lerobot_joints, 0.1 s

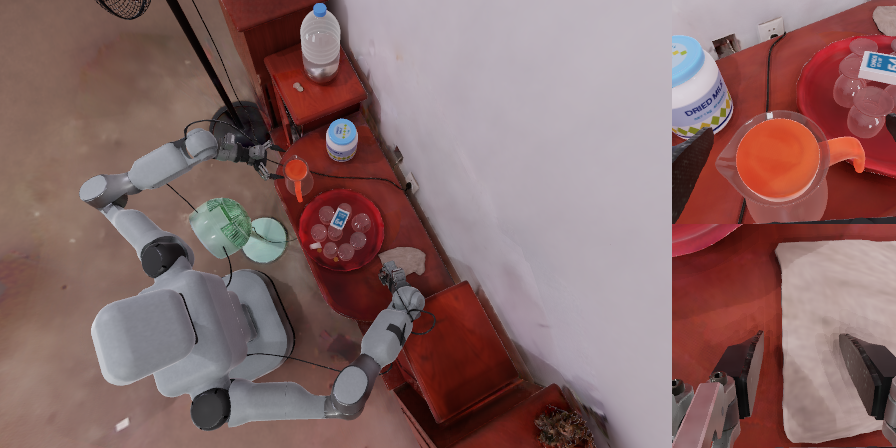R joints -150 -68 86 53 61 -12 -48, 650 -67 22, 13 41 -90, 99 -12 9, 50. L joints 127 -28 -101 -114 -63 34 35, 429 432 262, 76 -34 -55, -42 -91 -1, 100. Camera 397 -95 1366, 10 21 -97, 91 -41 0
{"right_j1.pos": -150.4, "right_j2.pos": -67.7, "right_j3.pos": 85.5, "right_j4.pos": 53.0, "right_j5.pos": 60.5, "right_j6.pos": -12.5, "right_j7.pos": -47.8, "right_grip.pos": 50, "left_j1.pos": 126.9, "left_j2.pos": -28.4, "left_j3.pos": -101.2, "left_j4.pos": -114.2, "left_j5.pos": -62.9, "left_j6.pos": 33.7, "left_j7.pos": 35.0, "left_grip.pos": 100}

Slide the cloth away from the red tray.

{"right_j1.pos": -151.3, "right_j2.pos": -67.8, "right_j3.pos": 85.5, "right_j4.pos": 52.8, "right_j5.pos": 60.4, "right_j6.pos": -12.1, "right_j7.pos": -47.2, "right_grip.pos": 49, "left_j1.pos": 126.9, "left_j2.pos": -28.4, "left_j3.pos": -101.2, "left_j4.pos": -114.2, "left_j5.pos": -62.9, "left_j6.pos": 33.7, "left_j7.pos": 35.0, "left_grip.pos": 100}
